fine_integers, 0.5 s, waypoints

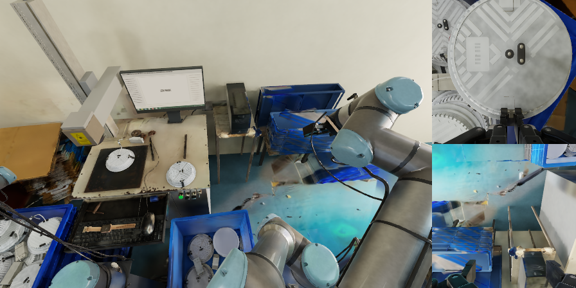R 370 -448 431, 48 0 -88, 1 100 0, 87. L 300 952 30, 0 -1 -100, 83 56 0, 13. Camera -69 -67 928, 65 -2 -76, -5 -100 -2
37014,-44761,43104,116,26440,-30,8727,29953,95240,3012,14756,27669,-93,1315

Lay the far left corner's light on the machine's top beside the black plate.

37014,-44762,43106,115,26439,-31,8733,30030,95291,5008,14750,27665,-58,0
